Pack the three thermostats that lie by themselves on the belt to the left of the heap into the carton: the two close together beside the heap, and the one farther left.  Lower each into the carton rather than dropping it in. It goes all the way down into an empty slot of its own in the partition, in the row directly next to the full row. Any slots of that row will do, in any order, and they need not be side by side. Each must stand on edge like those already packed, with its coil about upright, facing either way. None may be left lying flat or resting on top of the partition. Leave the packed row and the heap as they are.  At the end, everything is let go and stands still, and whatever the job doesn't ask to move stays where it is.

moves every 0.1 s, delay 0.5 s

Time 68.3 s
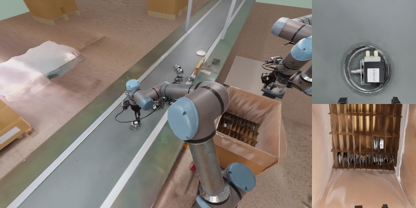C549 R653647411520593532414501552024 L462718410501600500487500599053

hold
hold
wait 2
L492519503
L477554505500498500500
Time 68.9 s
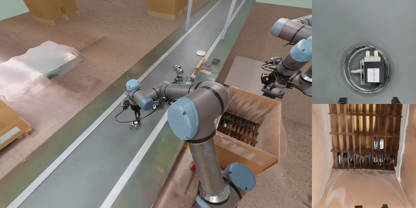C549 R653648411520593532414501552024 L462718410501600500487500599053

L469573505500497500500
L472564504
L480547502
L489527501
L494514501
L497507500
L498504500
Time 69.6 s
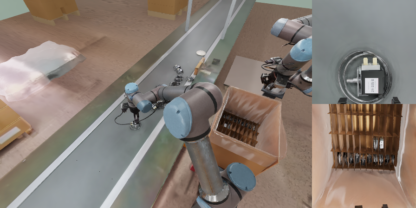C549 R653648411520593532414501552024 L457730411501600500486500599053

L499502500
hold
hold
hold
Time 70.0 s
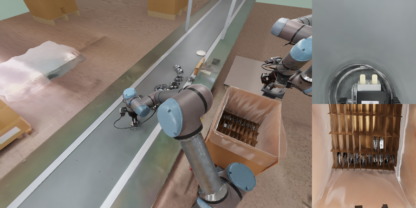C549 R653648411520593532414501552024 L455736412501600500485500599053

hold
L500499500500500500460
L500499500500500500460
L500499500500500500460
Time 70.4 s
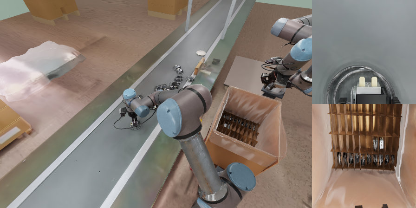C549 R653648411520593532414501552024 L454737412500600500485500599053

hold
L501499499500500500460
L501499500500500500462
L501487500500500500462
L501474500500500500462
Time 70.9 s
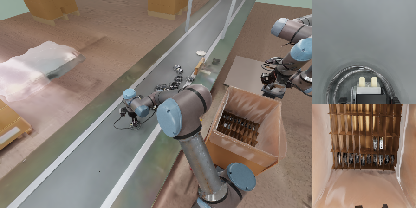C549 R653648411520593532414501552024 L454737412500600501484499599042

L516456505499501497490
L530441510498501494490
L544431516497502491490
L553426518497502488490
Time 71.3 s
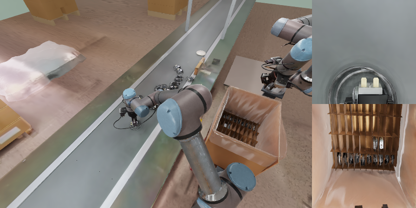C549 R653648411520593532414501552024 L454736412500600500484500599039

L543442515498502490490
L545440515498502490490
L547438516497502489490
L537450513498501492490
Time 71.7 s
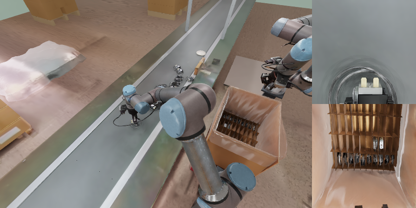C549 R653648411520593532414501552024 L458726413504600499485501599039

L527463510498501494490
L516478506499501497490
L509488503
L505493502
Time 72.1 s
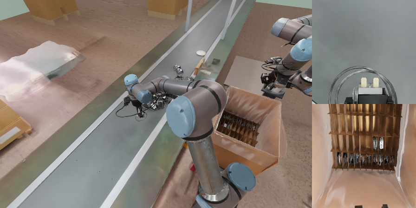C549 R653648411520593532414501552024 L470711416513599497487505599039

L502496502
L501497501
hold
hold
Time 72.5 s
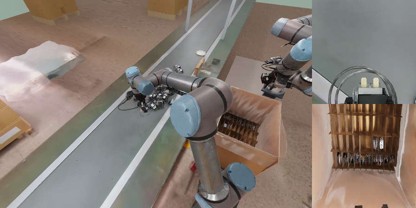C549 R653648411520593532414501552024 L476703418517598495488507599039

hold
hold
hold
L505502501500500499490
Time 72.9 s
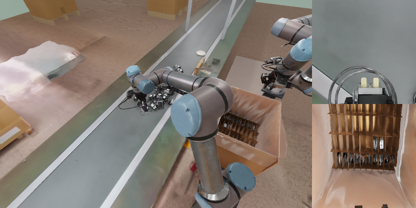C549 R653648411520593532414501552024 L476702419518598495489507599039

L523503505498500495490
L549505510496501489490
L583506515492501482490
L616504517487501475490
L647500516482501469490
L622499511484501474490
L639492507480500472490
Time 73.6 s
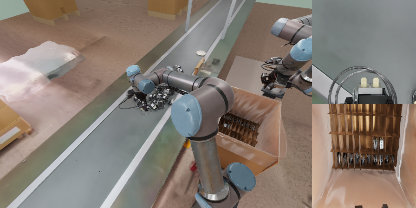C549 R653648411520593532414501552024 L479702420519598495489508599039

L602492503484499480490
L626484500479498476490
L649474495472497473490
L624478494476497478490
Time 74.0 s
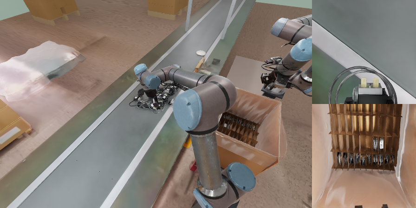C549 R653648411520593532414501552024 L507703424539591485493520598039

L643468489468496476490
L605475491475496483490
L624465487468495482490
L639456485461493482490
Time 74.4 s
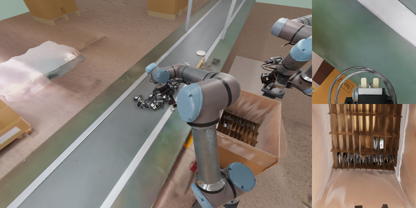C549 R653648411520593532414501552024 L536699426556578472498535594039

L614463487467494486490
L626457485461493487490
L630455485457492491490
L603464488465493494490
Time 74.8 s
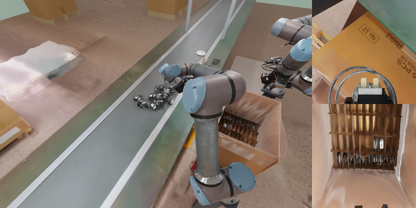C549 R653648411520593532414501552024 L567692424570558458503555583039

L609463488462493496490
L609465488460492499490
L612467487458492502490
L608472487459492504490
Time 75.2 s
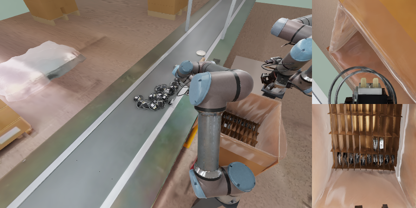C549 R653648411520593532414501552024 L597682421578534448508577563039

L597479488462493506490
L579486490469494507490
L558492492477496506490
L537496495485497505490
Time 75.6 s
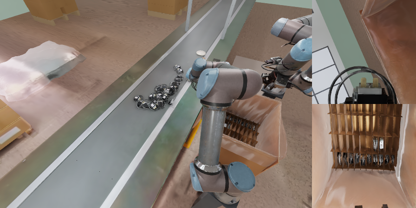C549 R653648411520593532414501552024 L624672418583514446508593536039

L521499497491498503490
L511500498495499502490
L505501499497500501490
L502501499
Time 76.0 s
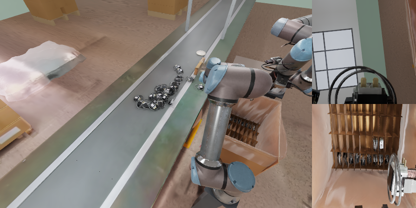C549 R653648411520593532414501552024 L646667416585502448502600508039

hold
hold
hold
hold
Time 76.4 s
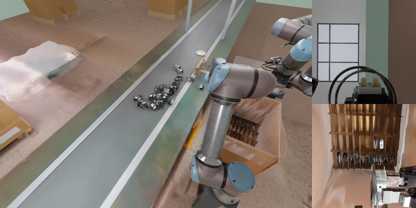C549 R653648411520593532414501552024 L651666415586501449500600501039

hold
hold
hold
R498508500
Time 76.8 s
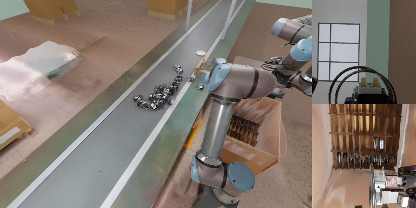C549 R653648411520593532414501552024 L652666415586500449499600500039

R496522501
R495529502
R496526502
R497519502
R498511501
R499506501
R499503501
hold
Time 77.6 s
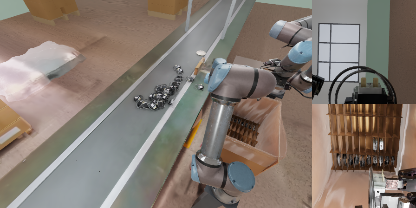C549 R652652411520593532414501552024 L652667415586500449499600500039

hold
hold
R501498500
R501498500
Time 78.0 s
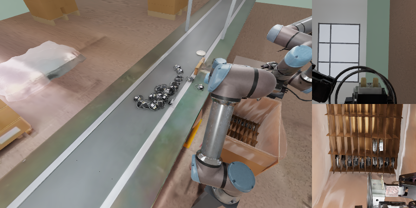C549 R652655412520593532414501552024 L652667415586500449500600500039

R500498499
R500498499
hold
hold
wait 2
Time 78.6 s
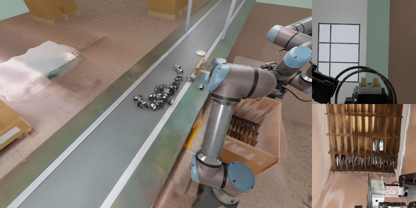C549 R652656412520592532414501552024 L652667415586500449500600500039

hold
R500500500500500500476
R500500500500500500476
R500500500500500500476
